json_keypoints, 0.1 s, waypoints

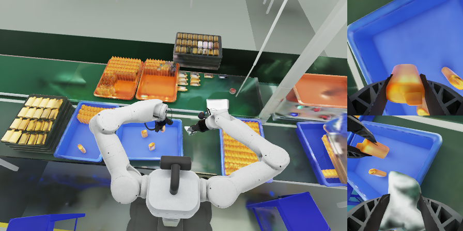R 408 -89 215, 12 62 -78, 49 -72 -50, 41. L 443 88 168, 12 -8 -99, -94 31 -14, 40. Camera -189 10 1273, 55 1 -83, 5 -100 2
{"right": {"points": [393.7, -162.9, 308.6, 393.5, -66.9, 230.4, 423.1, -110.7, 200.2]}, "left": {"points": [428.2, 98.2, 286.8, 414.3, 97.7, 163.9, 470.8, 79.0, 172.3]}}

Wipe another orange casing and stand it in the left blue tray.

{"right": {"points": [403.4, -78.7, 300.9, 413.3, 2.1, 212.2, 423.1, -12.3, 202.4]}, "left": {"points": [413.6, 178.2, 279.1, 460.3, 127.3, 180.5, 472.7, 118.1, 193.2]}}
